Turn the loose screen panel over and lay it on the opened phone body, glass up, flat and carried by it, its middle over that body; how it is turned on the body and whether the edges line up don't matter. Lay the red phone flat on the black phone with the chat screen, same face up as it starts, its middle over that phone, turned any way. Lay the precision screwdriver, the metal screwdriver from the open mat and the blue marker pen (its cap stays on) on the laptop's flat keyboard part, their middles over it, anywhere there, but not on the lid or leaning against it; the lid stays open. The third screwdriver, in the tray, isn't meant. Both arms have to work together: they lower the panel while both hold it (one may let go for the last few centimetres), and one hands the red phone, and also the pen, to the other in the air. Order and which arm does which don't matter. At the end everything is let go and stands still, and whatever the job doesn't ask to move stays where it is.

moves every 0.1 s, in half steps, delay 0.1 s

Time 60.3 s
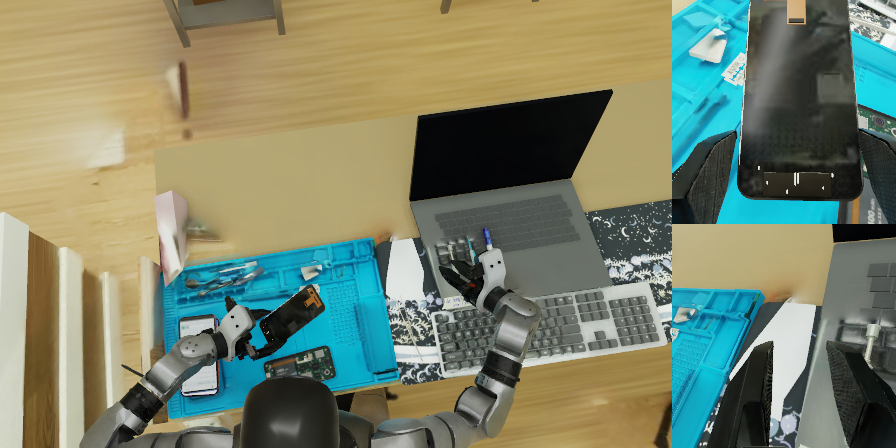C572 R553753313438544565578540548029e562733245 L476761284581546536551474418066e414727232

R409458477523472565540 L544434532502476428500e545570478
R407456475521472565540 L542436530500476428500
R400454471515474567539 L539436528500478430500
R394454469510474570520 L539438524500478430500
R386450468504474570508 L541440522500478430500
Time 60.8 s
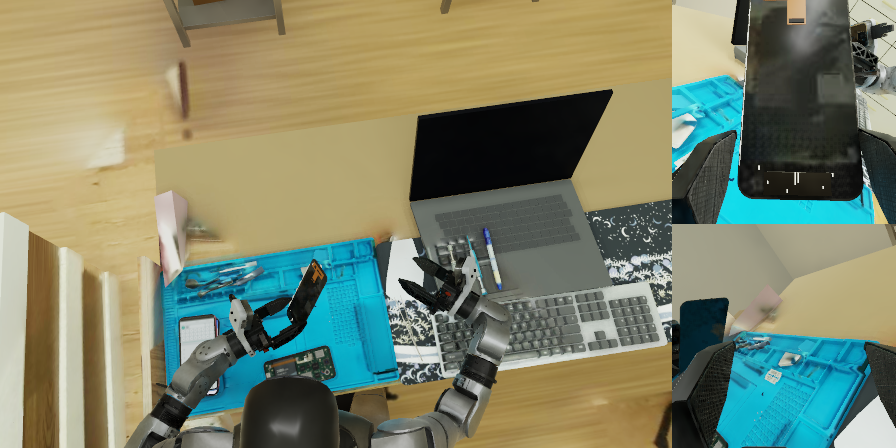C572 R532745308415497553541561568077e554741245 L486750290586501551544446428066e425741227

R384450466497474568500e445536487 L539442520500478430500
R380452466487476567500e437536481 L539444518501480432500
R380452466483476565500 L539446516499480434500
R404460471487482551500 L529458511499486450500
R433470477490486533500 L522468505500490464500
